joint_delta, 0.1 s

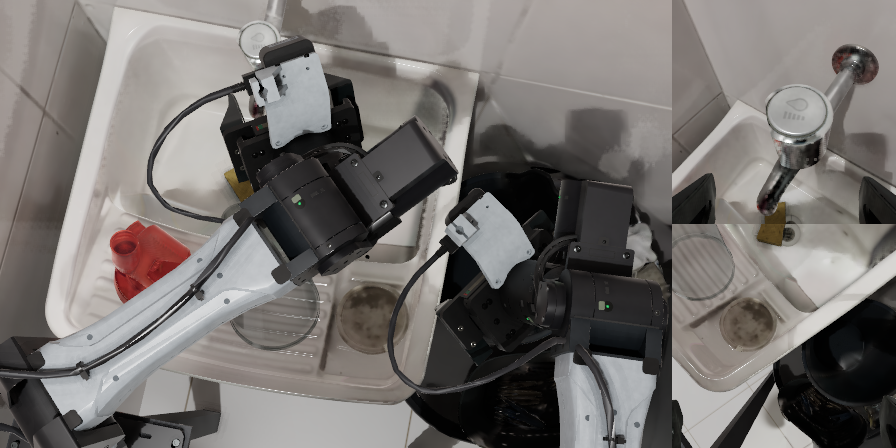R joints 3 76 74 -76 -22 -49, 247 -155 196, 16 38 -91, 81 -57 -10, 98. L joints -45 103 108 -77 -59 -66, 366 73 303, 72 49 -49, 54 -84 -5, 72. Camera 111 -35 1073, 18 4 -98, 19 -98 0

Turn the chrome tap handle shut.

R426453484499519468501 L495550552464455431501
